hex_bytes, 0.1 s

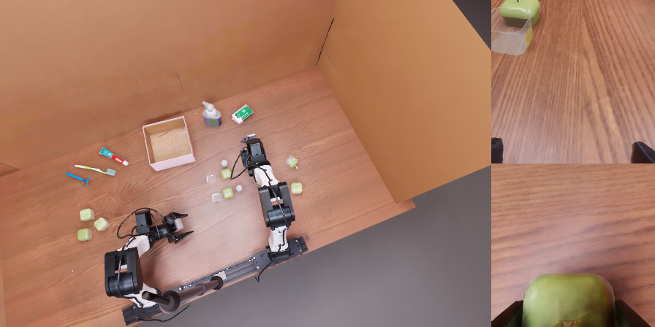R 21 1386 486, -16 81 57, 96 0 27, 46. L -241 1382 168, 84 43 32, 37 -3 -93, 69. Camera 1429, 0 95 30, 100 0 0

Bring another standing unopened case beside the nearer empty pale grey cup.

8597E377A8647FC7848988008008008008008003BA
